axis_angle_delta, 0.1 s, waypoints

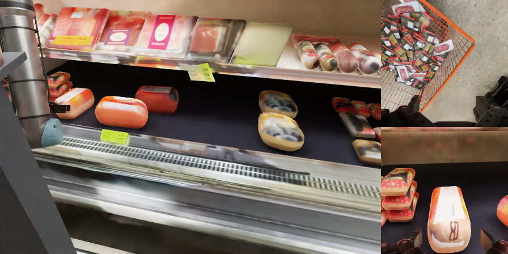R 63 -736 63, -40 -78 -48, -89 45 0, 88. L 379 312 796, 47 1 -88, 0 100 2, 87. Camera -295 124 508, -12 -82 -55, -99 14 0

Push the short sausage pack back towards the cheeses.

right position: 0.3 1.3 1.5; rotation: 0.15 -0.77 0.62 0.3
left position: 0.0 0.0 0.0
